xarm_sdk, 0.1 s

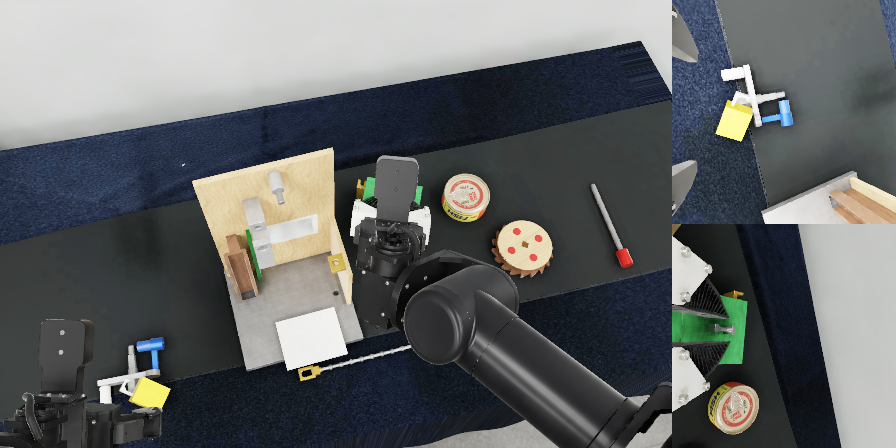R 615 -170 76, 66 -24 -71, -35 -94 0, 27. L 387 258 108, 36 -9 -93, -24 -97 0, 84. Camera 151 24 1007, 43 -10 -90, -22 -97 0
right.set_servo_cartesian([615.0, -170.4, 75.6, -179.9, -44.8, -20.3])
right.set_gripper_position(270)
left.set_servo_cartesian([386.9, 258.5, 108.1, -179.9, -22.1, -14.1])
left.set_gripper_position(850)

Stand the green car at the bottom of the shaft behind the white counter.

right.set_servo_cartesian([616.1, -170.7, 76.3, -180.1, -45.0, -20.2])
right.set_gripper_position(285)
left.set_servo_cartesian([386.8, 258.6, 108.1, -179.8, -22.0, -14.1])
